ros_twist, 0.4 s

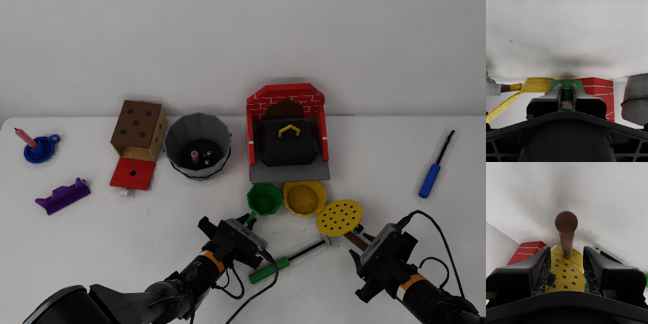R 303 -236 63, 67 29 -68, -68 61 -41, 35. L 363 -11 36, 71 -52 -46, 59 80 1, 11. Camera 143 -3 776, 44 0 -90, 0 -100 0

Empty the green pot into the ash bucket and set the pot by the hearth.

right_twist: {linear: {x: 0.000, y: 0.000, z: 0.000}, angular: {x: 0.00, y: 0.00, z: 0.00}}
right_gripper: {position: 0.036}
left_twist: {linear: {x: 0.010, y: -0.001, z: -0.011}, angular: {x: 0.00, y: 0.00, z: 0.00}}
left_gripper: {position: 0.000}
